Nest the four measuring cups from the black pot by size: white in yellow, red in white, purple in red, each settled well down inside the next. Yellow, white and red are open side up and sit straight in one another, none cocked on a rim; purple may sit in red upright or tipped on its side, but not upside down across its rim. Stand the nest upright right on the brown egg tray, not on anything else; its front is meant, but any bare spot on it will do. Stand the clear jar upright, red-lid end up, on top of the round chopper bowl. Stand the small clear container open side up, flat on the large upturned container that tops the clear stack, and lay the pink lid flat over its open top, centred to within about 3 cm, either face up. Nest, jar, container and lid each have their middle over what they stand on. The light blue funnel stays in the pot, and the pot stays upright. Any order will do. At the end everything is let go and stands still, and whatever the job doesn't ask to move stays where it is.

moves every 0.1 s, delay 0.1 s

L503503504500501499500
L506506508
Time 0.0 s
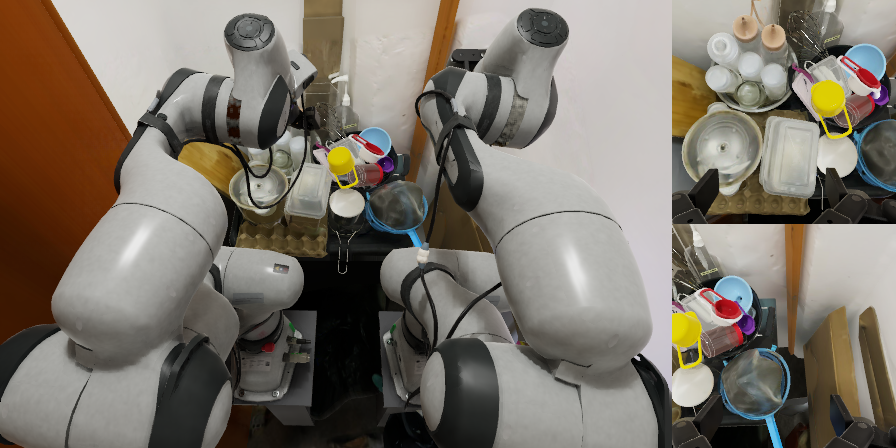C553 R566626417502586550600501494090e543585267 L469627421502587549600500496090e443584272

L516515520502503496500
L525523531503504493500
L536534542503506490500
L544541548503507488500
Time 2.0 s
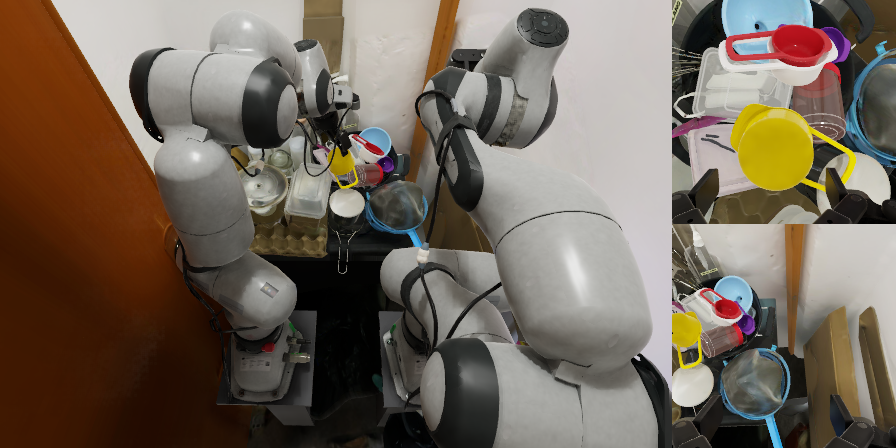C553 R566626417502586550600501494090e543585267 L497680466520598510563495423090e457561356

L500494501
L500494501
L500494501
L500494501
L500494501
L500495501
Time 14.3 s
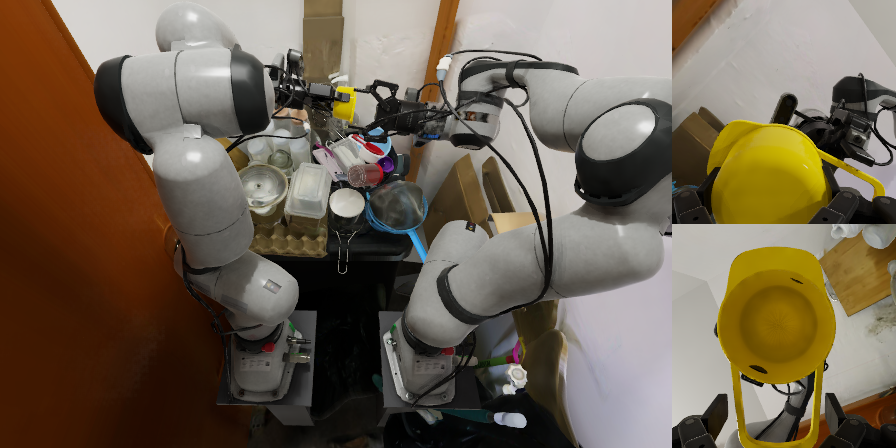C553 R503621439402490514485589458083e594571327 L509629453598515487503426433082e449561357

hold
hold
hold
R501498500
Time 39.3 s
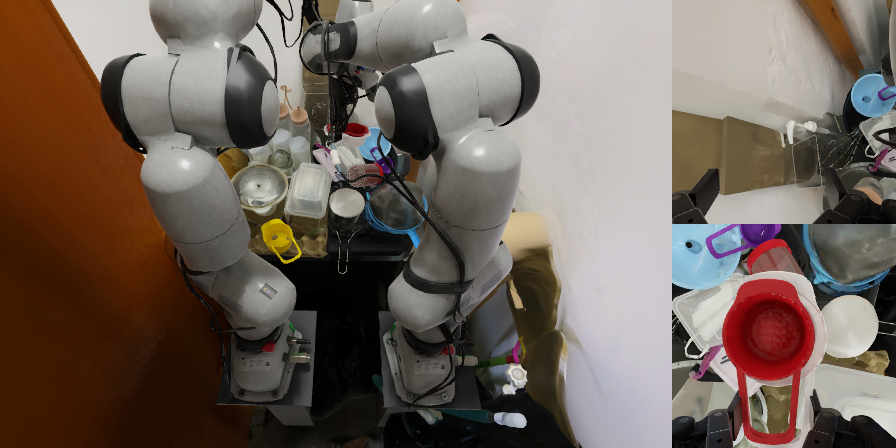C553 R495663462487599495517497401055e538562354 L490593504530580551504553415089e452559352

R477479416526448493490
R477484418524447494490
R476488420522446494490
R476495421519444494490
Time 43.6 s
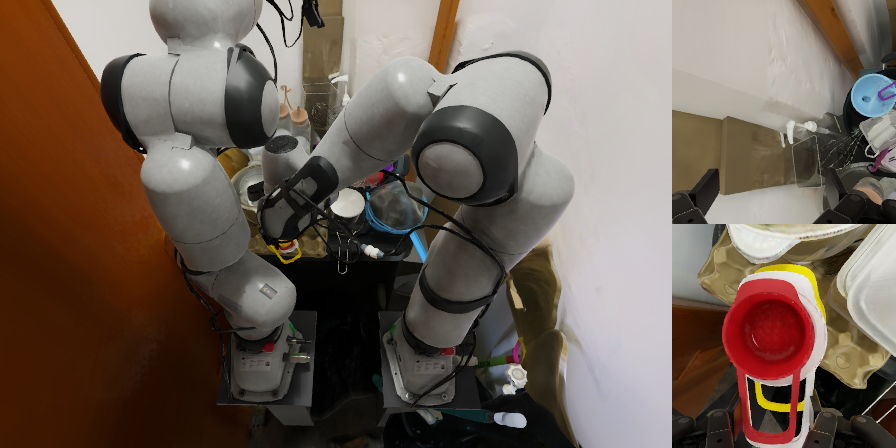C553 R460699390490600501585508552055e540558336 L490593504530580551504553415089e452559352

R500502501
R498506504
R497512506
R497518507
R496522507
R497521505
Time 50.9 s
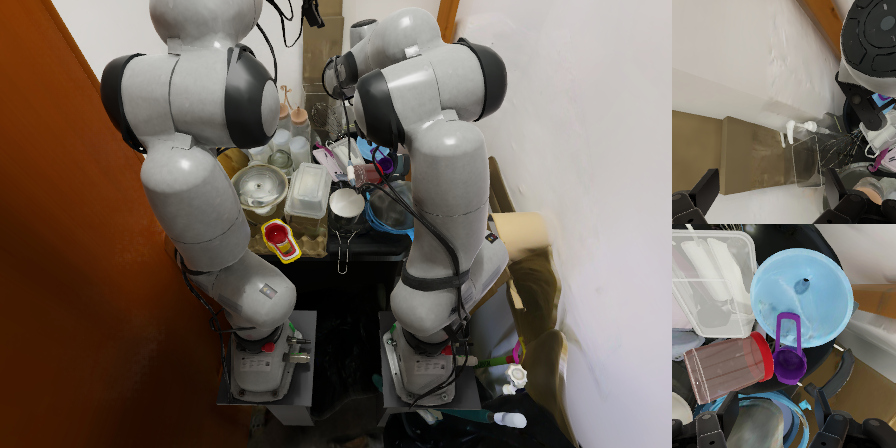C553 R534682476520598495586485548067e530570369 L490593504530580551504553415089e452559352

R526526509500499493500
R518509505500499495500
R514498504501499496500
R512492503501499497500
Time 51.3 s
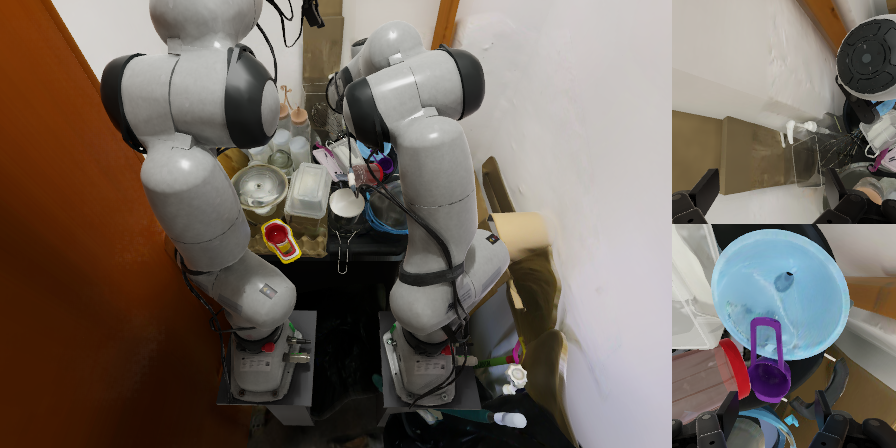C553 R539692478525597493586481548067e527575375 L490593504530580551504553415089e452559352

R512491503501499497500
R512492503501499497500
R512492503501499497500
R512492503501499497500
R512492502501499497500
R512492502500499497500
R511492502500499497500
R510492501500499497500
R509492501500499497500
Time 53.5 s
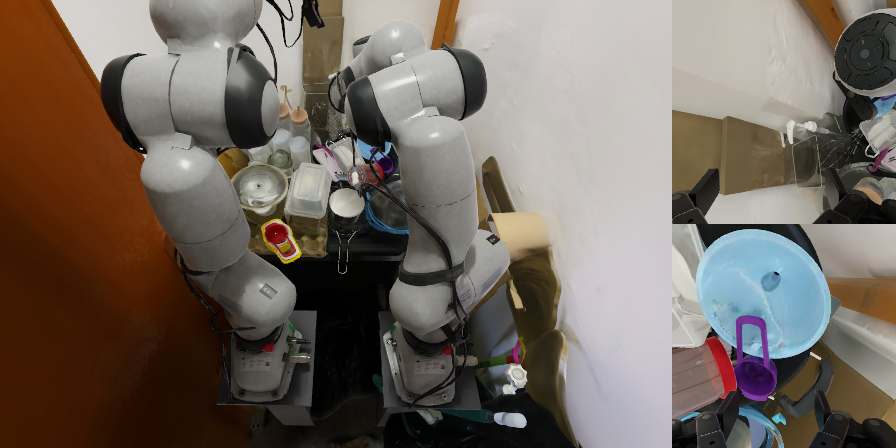C553 R542691480528596495584478549067e528575375 L490593504530580551504553415089e452559352

R500499497
R500499498
hold
hold
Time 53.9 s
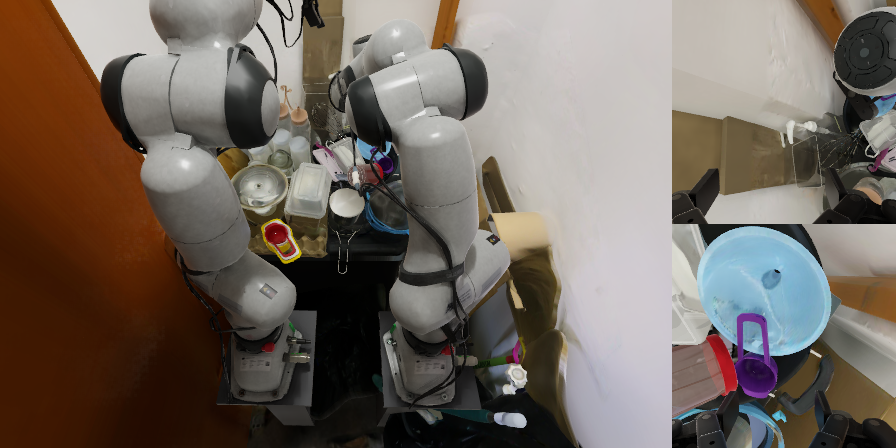C553 R542690479528596494584479549067e528575375 L490593504530580551504553415089e452559352

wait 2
R500505499502501501460
R501509499503502502460
R502518498506502503461
R503525498508502505476
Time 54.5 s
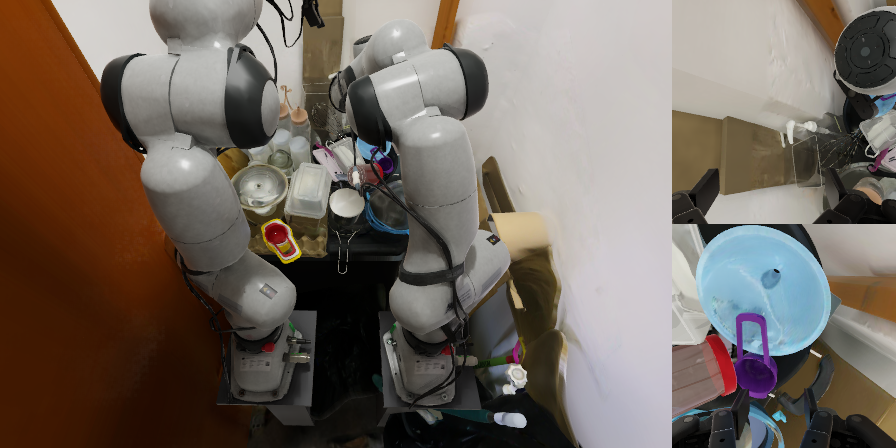C553 R542691479528596494584479549050e528574375 L490593504530580551504553415089e452559352

R501521497507502504491
R501520495505502504500
R500517496504502504500
R500516497504502504500
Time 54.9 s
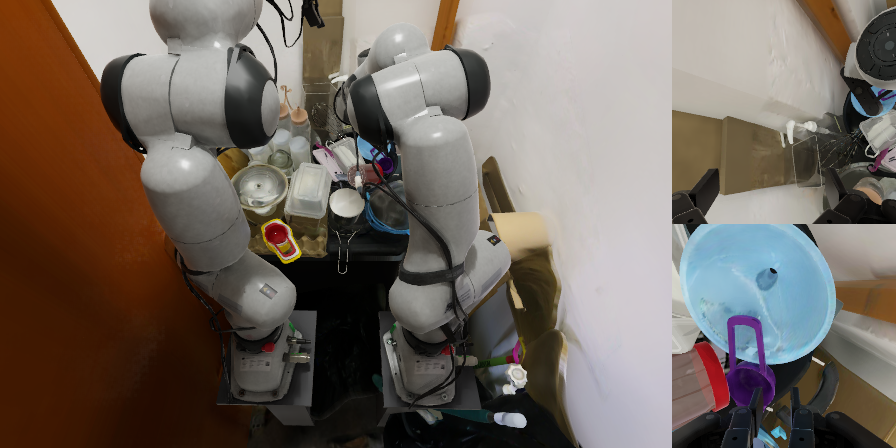C553 R544697479526597499585478548027e529574375 L490593504530580551504553415089e452559352

R500512498503502503500
R500512498503502503500
R499511499502502503500
R499512500502502503500
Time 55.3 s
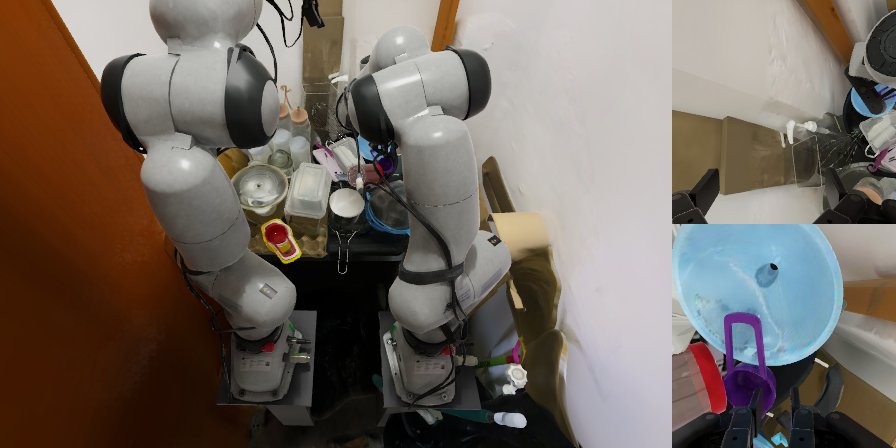C553 R545700478525597501585477548027e529574375 L490593504530580551504553415089e452559352

R500513500502502503500
R500515501502502503500
R500515501502502502500
R500513502502502502500
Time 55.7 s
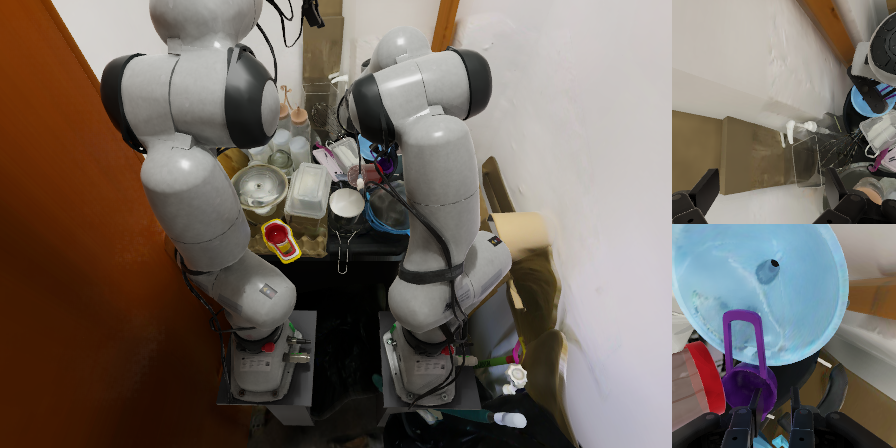C553 R545702478525597501585478548027e530574375 L490593504530580551504553415089e452559352

R499511503502502502500
R499509504501502502500
R499509504501502502500
R499509504501502502500
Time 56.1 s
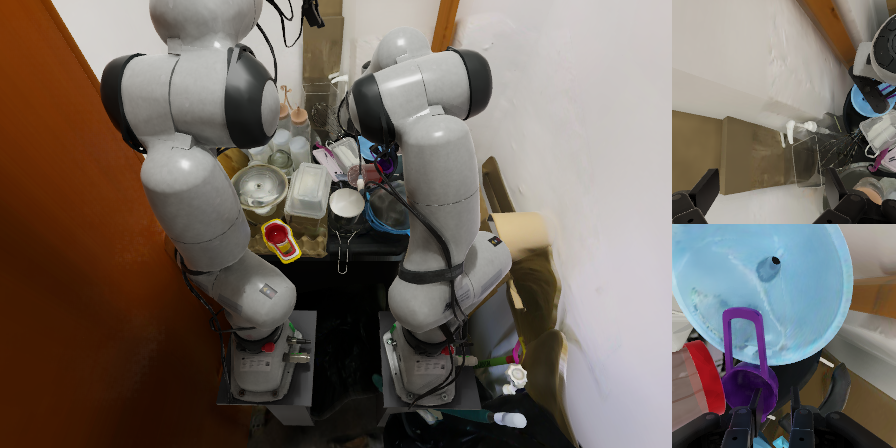C553 R546703477524597501585478547027e530575376 L490593504530580551504553415089e452559352

R499509504501502502500
R499508504501502502500
R499508504501502502500
R499508504501502502500
R498508505
R498507505
R498507505
R498507505
R498507505
R498507505
R499506504
R500504503
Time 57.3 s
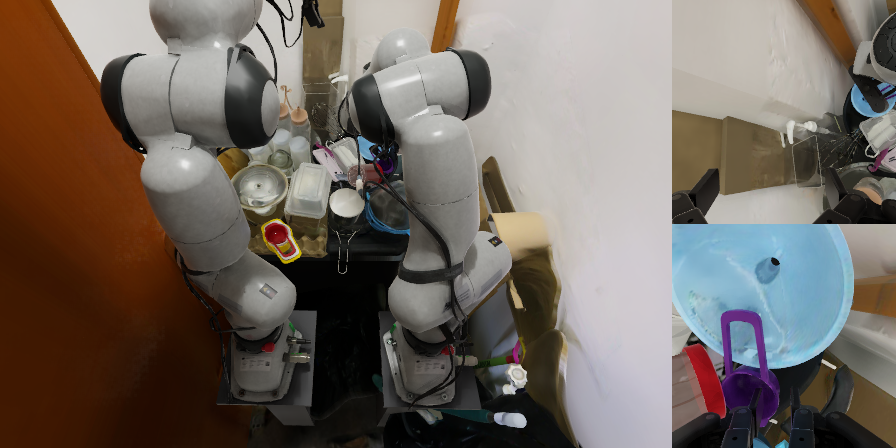C553 R545704478523597502586479546027e530575376 L490593504530580551504553415089e452559352

R500501503
R500499503
R500498503
R500498503
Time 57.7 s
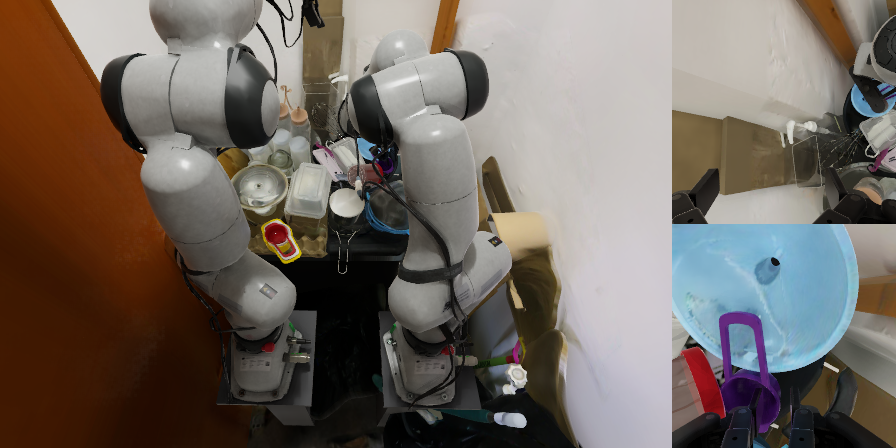C553 R545705478523597502587479545027e529576377 L490593504530580552504553415089e452559352

R500498502
R501499502
hold
R501500501500499500474
R501500501500499500474
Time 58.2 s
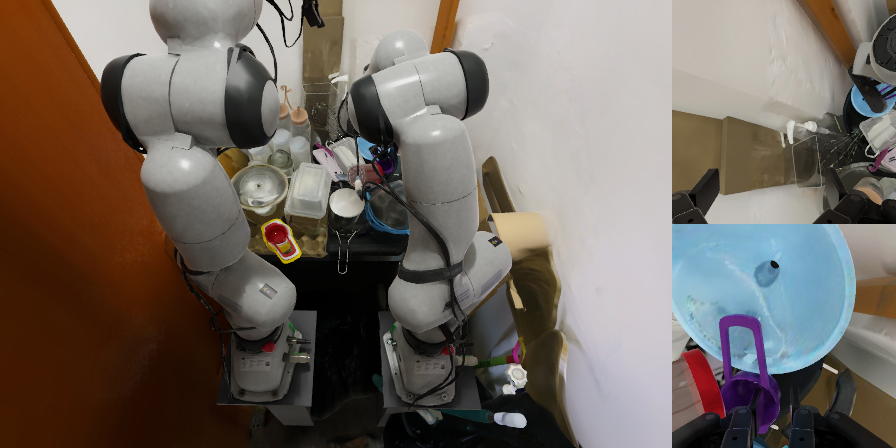C553 R545705478523597502587479545026e529576377 L490593505530580552504553415089e452559352

R501500501500499500476
R501500500500499500491
hold
hold
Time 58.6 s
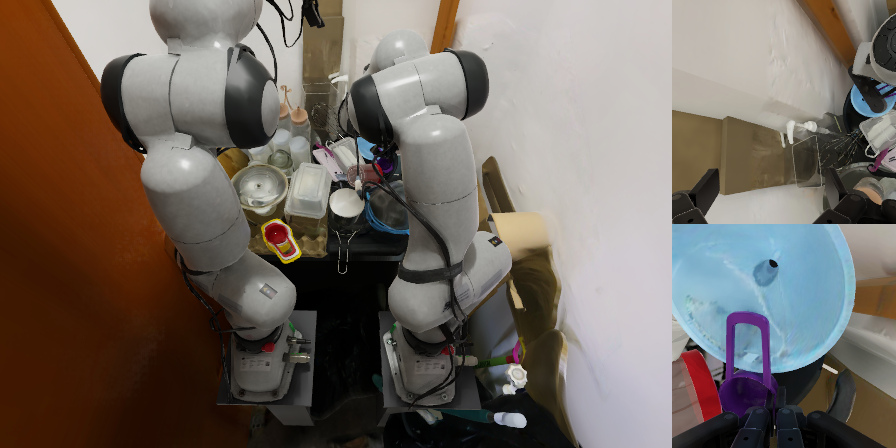C553 R545705478523597502587479545004e529576377 L490593505530580552504553415089e452559352

hold
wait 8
R503496500
R505491500
R508478500
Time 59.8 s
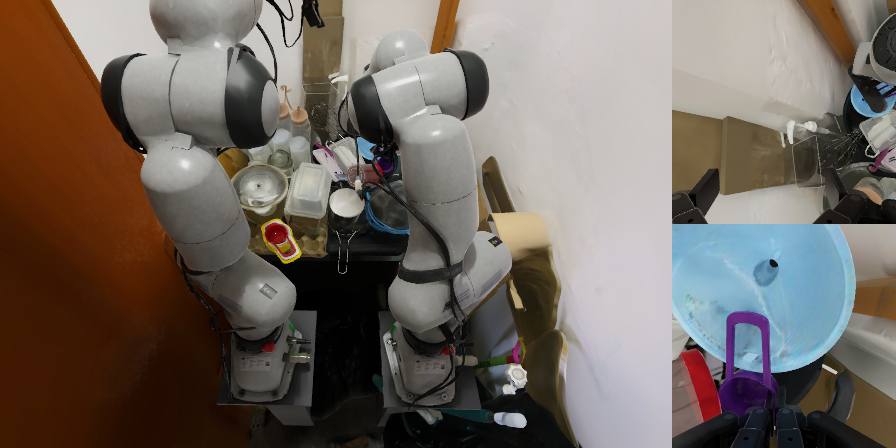C553 R545705478522597502587479546004e529576377 L490593505530580552504553415089e452559352

R509466499
R507449497
R504436493
R498428488498496499496
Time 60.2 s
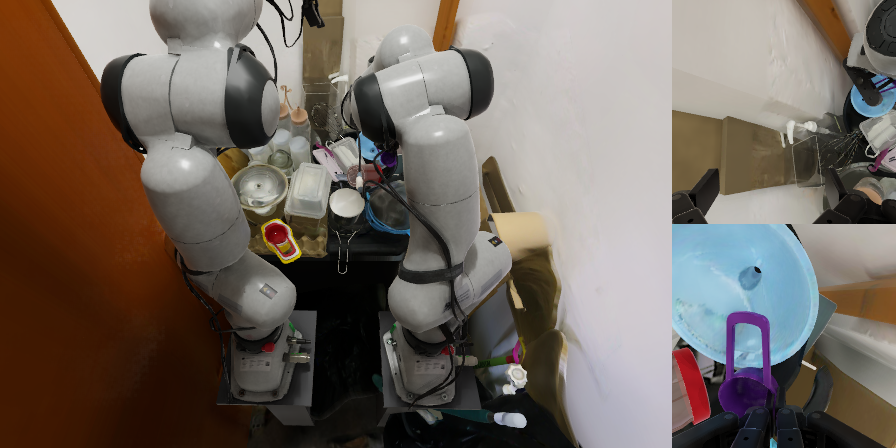C553 R548698481522598503587479545004e531574375 L490593505530580552504553415089e452559352

R494425483498493498496
R477438468498479497496
R463451456498467496496
R449467443498457496496
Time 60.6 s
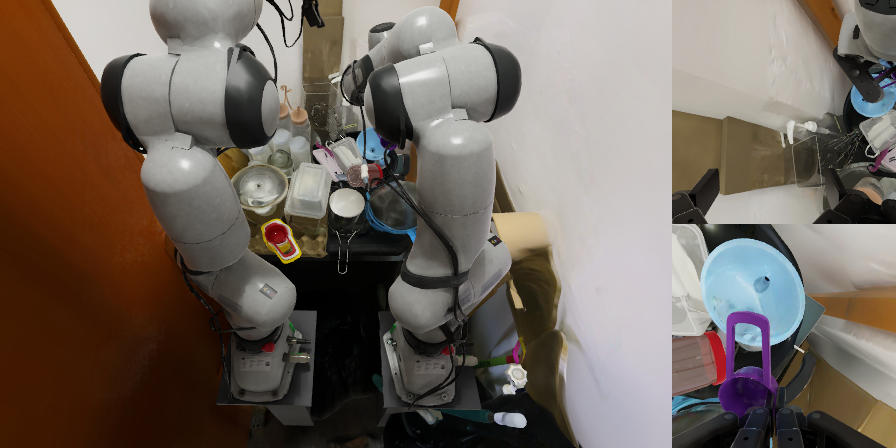C553 R546681480521598504584480551004e535568367 L490593505530580552504553415089e452559352

R442477434497452496496
R441480431498450497496
R443481433499449498496
R446481435500448498496
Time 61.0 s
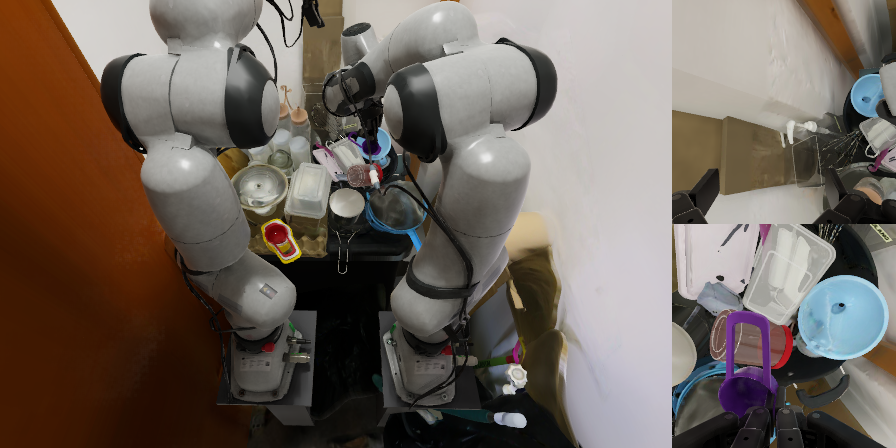C553 R525673465519598511547482586004e541561352 L490593505530580552504553415089e452559352

R448481436501448497496
R448482437502448496496
R447483437503448496496
R447484438504447495496
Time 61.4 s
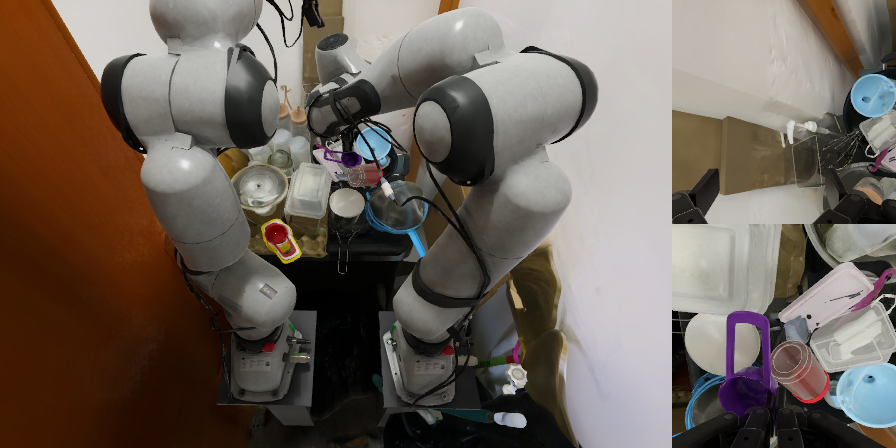C553 R508670451513598516503483599004e546558341 L490593505530580552504553415089e452559352

R448485439505447495496
R449487440506447495496
R449488441507447494496
R449490442509446494496
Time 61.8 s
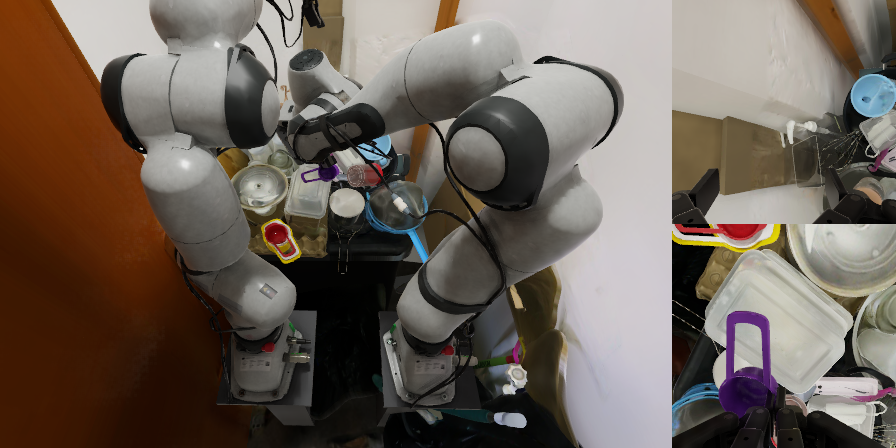C553 R486667433503597523445483582004e553557332 L490593505530580552504553415089e452559352

R449492443510446494496
R449493443511446494496
R449494444512446494496
R450498445512447495496
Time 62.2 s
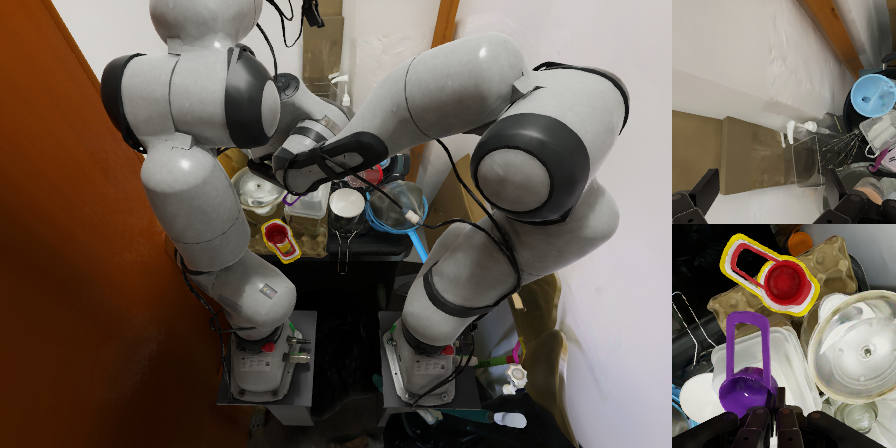C553 R466666417493596528410482538004e556557328 L490593505530580552504553415089e452559352

R450502446512447495496
R463524459510459496496
R474545473509470496496
R487560489506483497496
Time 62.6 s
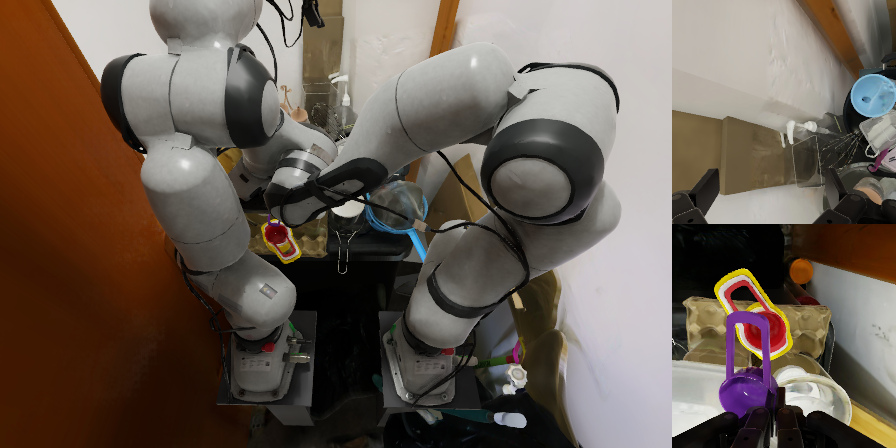C553 R451668404481593530402483493004e556557329 L490593505530580552504553415089e452559352

R493567499504490497496
R497555504502496498496
R498540505
R498521503
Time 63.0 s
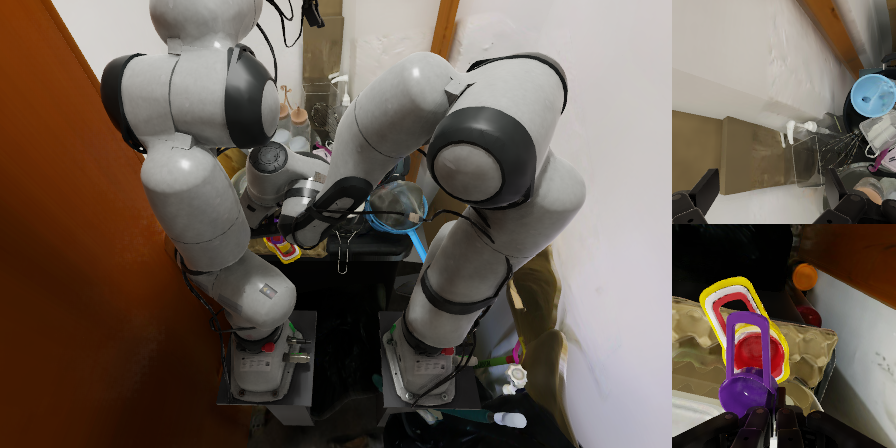C553 R448687401479593530404485478004e543557335 L490593505530580551504553415089e452559352

R497506501
R497497500503501500496
R498495500503501500496
R500496500503501500496
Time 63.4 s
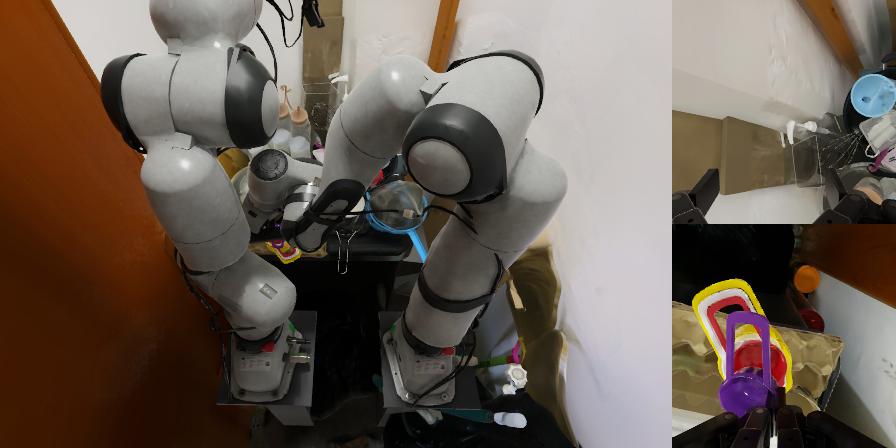C553 R447691402479593530404485478004e538558338 L490593505530580552504553415089e452559352

R501496500
R502497500
R501497500
R501497499
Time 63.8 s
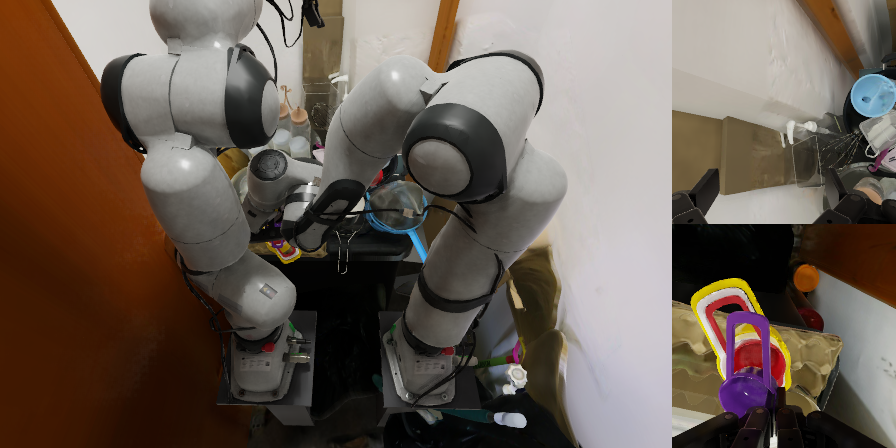C553 R447691402479593530404485478004e538558338 L490593505530580552504553415089e452559352

R501497499
R501497499
R501497500
R501497500
R502497500
R501497500
R501497500
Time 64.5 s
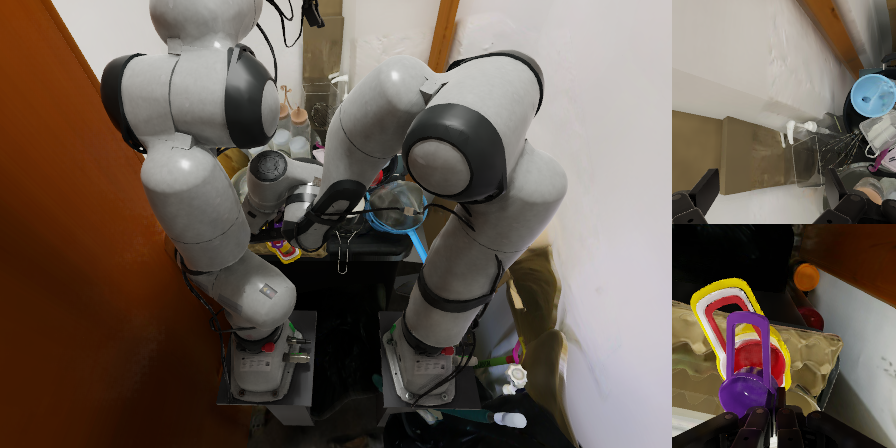C553 R447691402479593531404486478004e538558338 L490593505530580551504553415089e452559352

R501497500
R501497500
R501497500
R502497499
R502497499
R502497500
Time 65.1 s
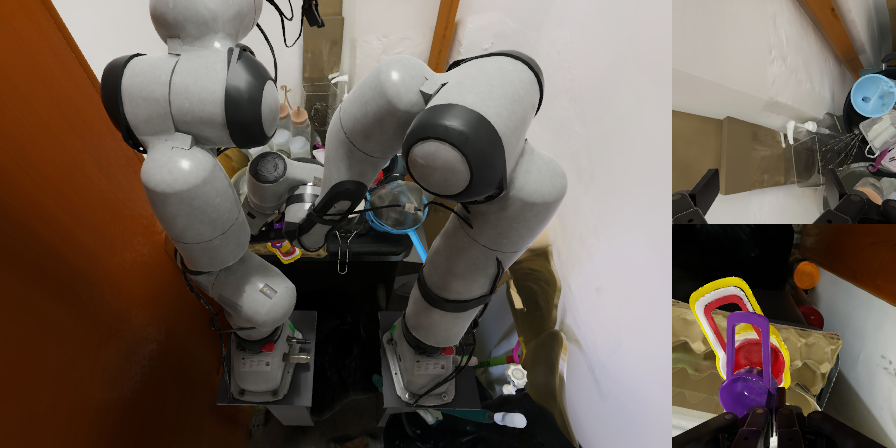C553 R447691402479592532404486478004e538558338 L490593505530580551504553415089e452559352

R502497500
R503498500
R503498500
R502502501501498500496
R501507502501496501496
R499514504500495502496
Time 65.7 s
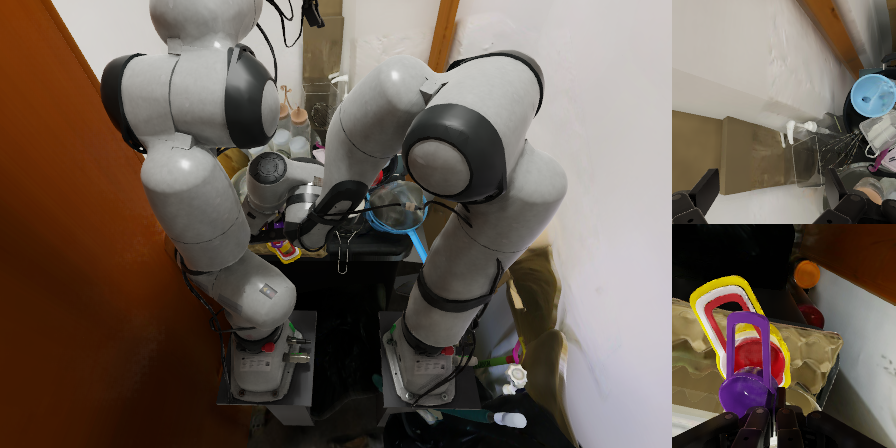C553 R447691402479592532404486477004e538558338 L490593505530580551504553415089e452559352

R498520504499494503496
R498525503499494503496
R499521502499495503496
R499519501499498502496
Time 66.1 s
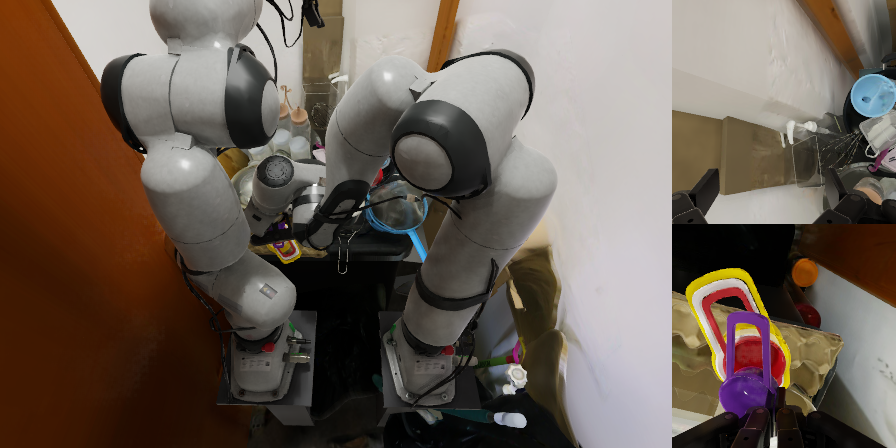C553 R446695403475591532406484471004e535559340 L490593505530580551504553415089e452559352

R498514501
R497512501
R496512502
R496513502
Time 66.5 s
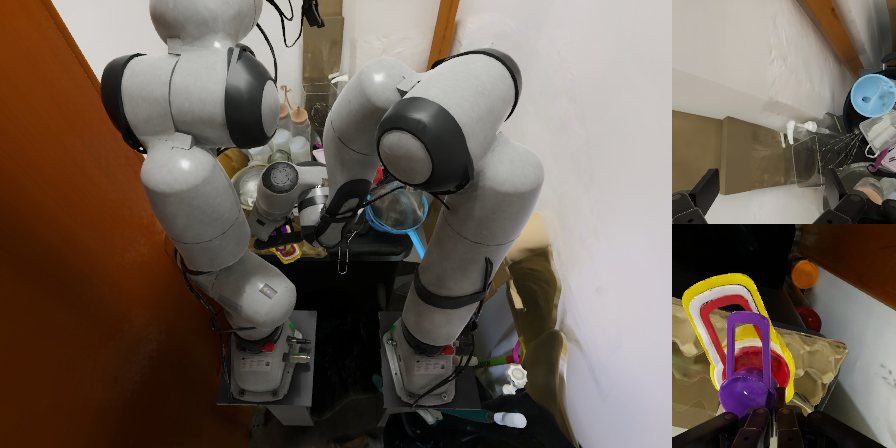C553 R447698403474591532406484470004e532560343 L490593505530580551504553415089e452559352

R496513503
R496511502
R497508502
R497506501
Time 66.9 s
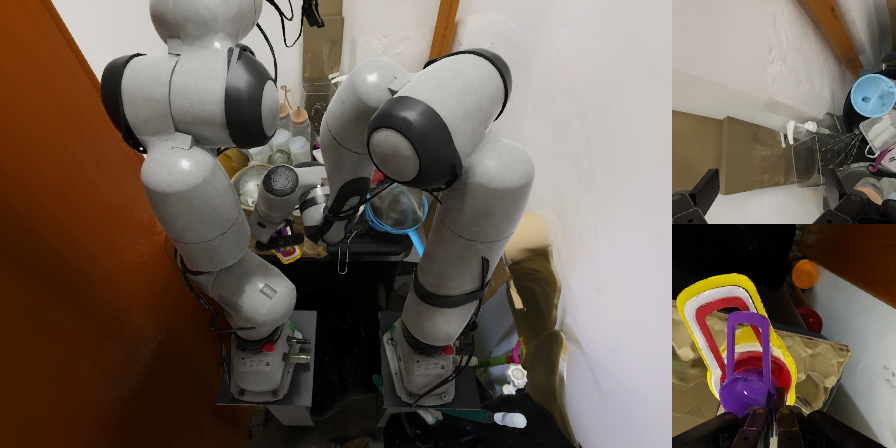C553 R447701404474591532406484470004e529561345 L490593505530580551504553415089e452559352

R497504500
R497503500
R497503500
R498503500
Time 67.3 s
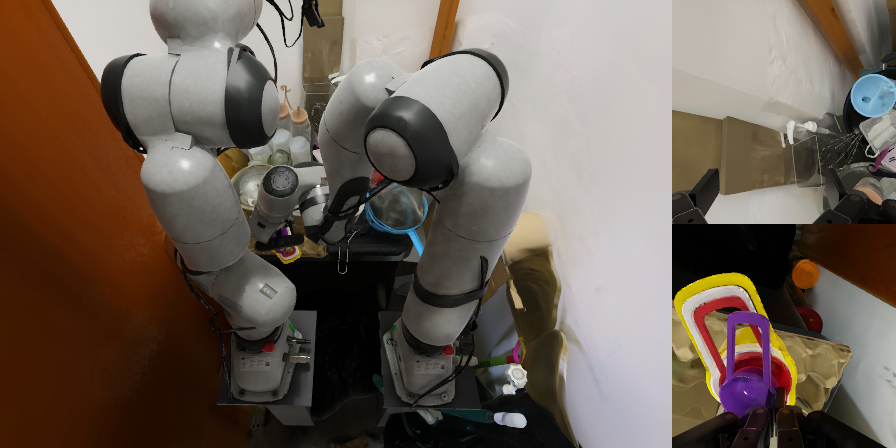C553 R446701404474591532406484470004e529561345 L490593505530580551504553415089e452559352

R498503500
R498503500
R498503500
R498503500
R498503500
R498503500
R498502499
R498501499
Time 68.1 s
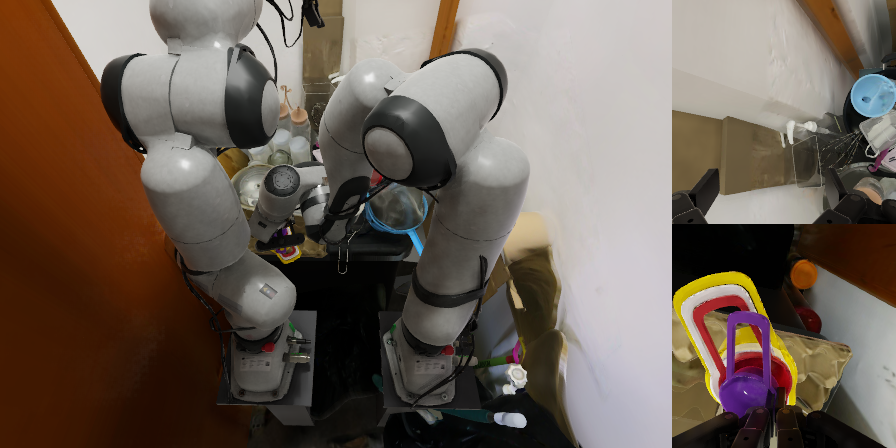C553 R446702404473591531406483470004e528561346 L490593505530580551504553415089e452559352

R498500498
R498500498
R498500498
R498500498500499500540
R498500498500499500540
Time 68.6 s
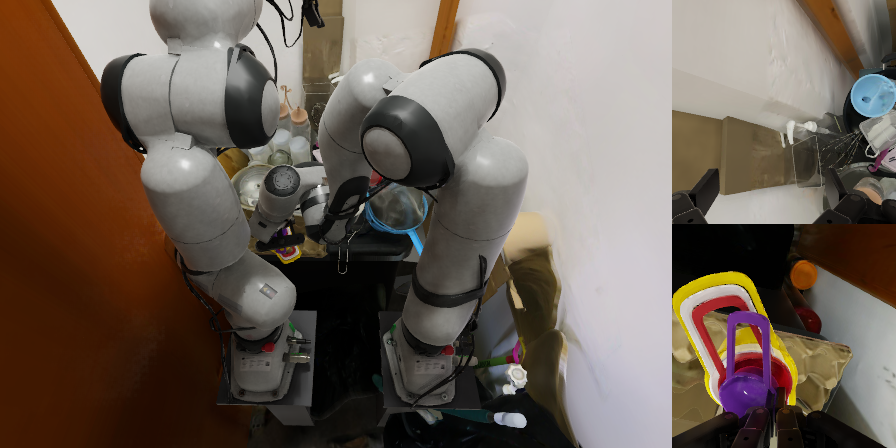C553 R446702404473591531406483470004e528561346 L490593505530580551504553415089e452559352

R498500499500499500540
R498500499500499500527
R499500499500499500515
hold
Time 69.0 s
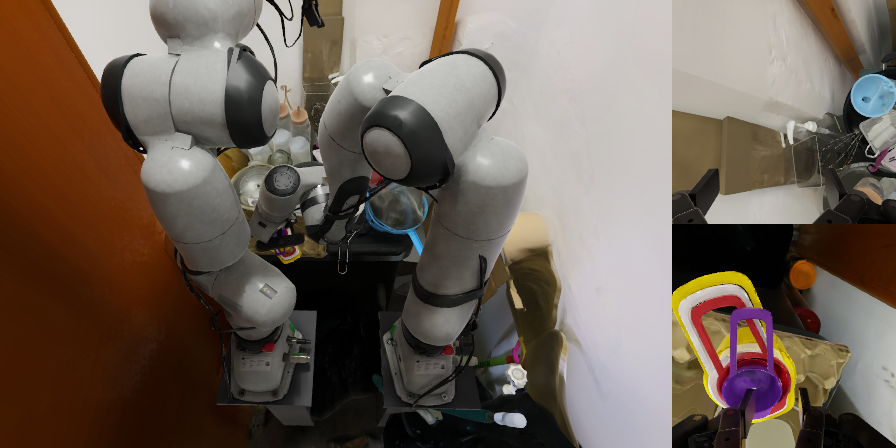C553 R446702404473591531406482470043e528561346 L490593505530580551504553415089e452559352

hold
hold
hold
hold
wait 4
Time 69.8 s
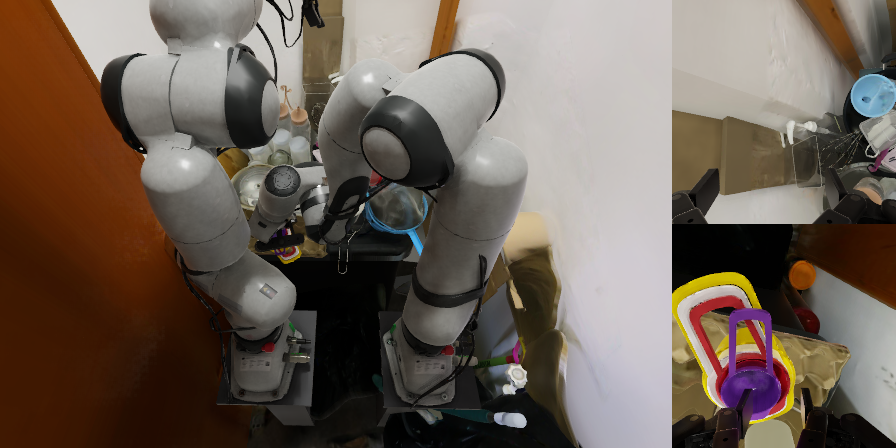C553 R446702404473591531406482470044e528561346 L490593505530580551504553415089e452559352

hold
R500497500
R500494500
R500483500
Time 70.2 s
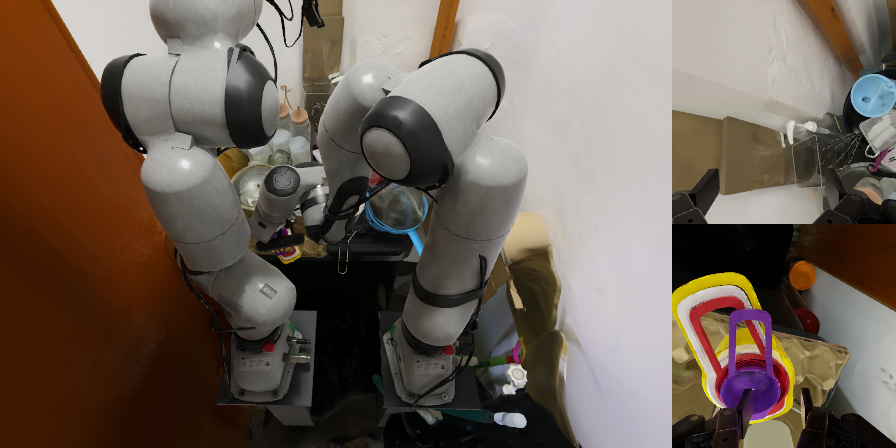C553 R446702404473591531407483469044e528561346 L490593505530580551504553415089e452559352

R500472500
R504456497
R512444494
R520436489
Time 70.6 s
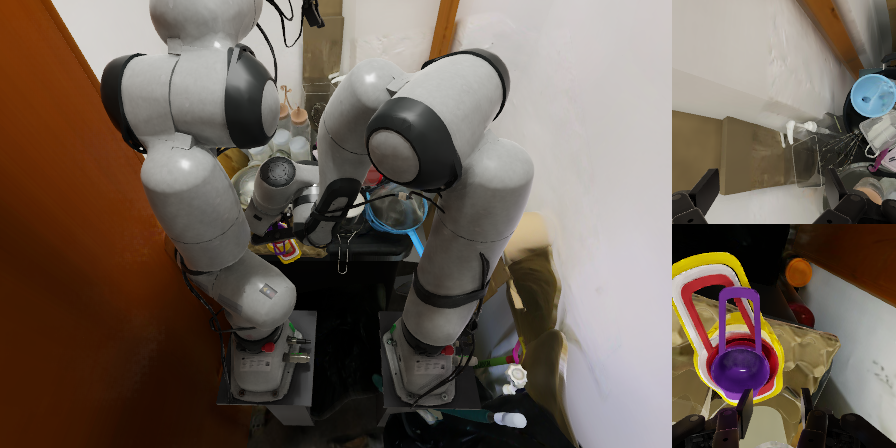C553 R443696406472591530407482468044e531560343 L490593505530580551504553415089e452559352

R524432485
R528433485498505501500
R530434489497509503500
R533451502494521509500
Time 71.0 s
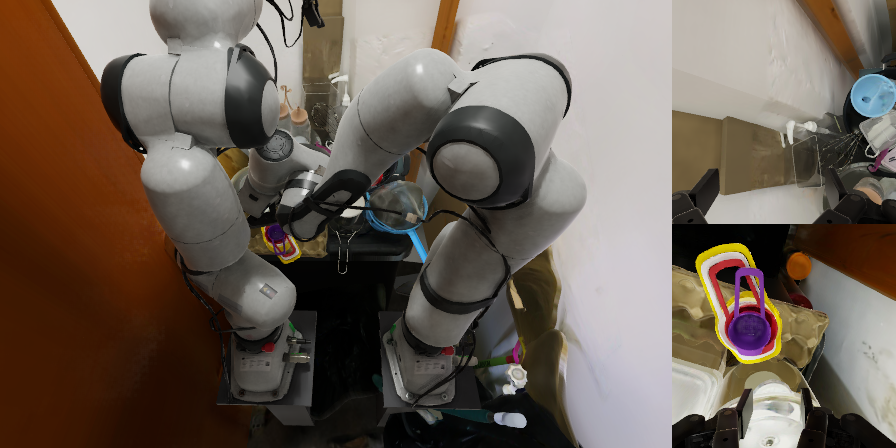C553 R446678407473591533406482470044e545557334 L490593505530580551504553415089e452559352

R535466514493532514500
R536483525491542518500
R535494531490547520500
R532497534491549522500
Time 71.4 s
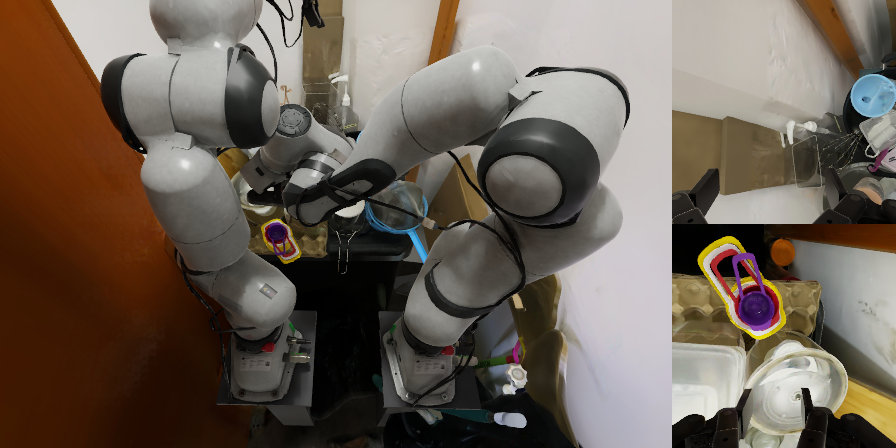C553 R452667412471589536404471493044e556557328 L490593505530580551504553415089e452559352

R529498534491550522500
R528498535491550522500
R526499537491550521500
R524501538492550521500
